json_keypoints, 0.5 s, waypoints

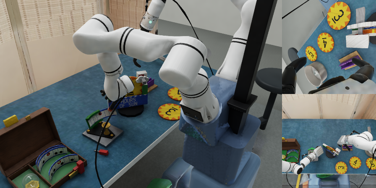R 405 -162 234, -41 -36 -84, 57 62 -54, 98, tips -1 72 143, -9 155 156, -18 81 95, -35 85 84, -51 84 72. L 412 105 84, 16 25 -95, 48 -86 -15, 2, tips -1 95 114, 20 103 151, 26 76 99, 42 76 86, 54 81 69. Camera -267 719 762, 53 -65 -55, -77 -63 0
{"right": {"points": [454.4, -118.7, 334.7, 372.1, -198.4, 265.8, 438.7, -125.1, 202.2], "thumb": [-0.5, 71.9, 142.8], "index": [-8.7, 154.9, 156.4], "middle": [-18.3, 81.1, 94.8], "ring": [-35.1, 84.5, 84.5], "little": [-51.1, 84.5, 71.7]}, "left": {"points": [392.0, 74.5, 198.4, 416.8, 95.5, 82.4, 406.2, 114.4, 85.6], "thumb": [-0.8, 95.3, 113.9], "index": [20.0, 103.2, 150.9], "middle": [25.8, 76.2, 98.6], "ring": [41.5, 76.5, 85.6], "little": [54.5, 81.3, 69.0]}}

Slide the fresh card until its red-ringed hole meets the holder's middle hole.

{"right": {"points": [454.4, -118.9, 334.8, 370.7, -199.9, 267.1, 440.2, -123.6, 200.9], "thumb": [-0.5, 72.2, 142.6], "index": [-8.8, 154.5, 156.5]}, "left": {"points": [400.2, 73.6, 195.6, 422.2, 101.3, 80.5, 411.0, 117.6, 84.0]}}
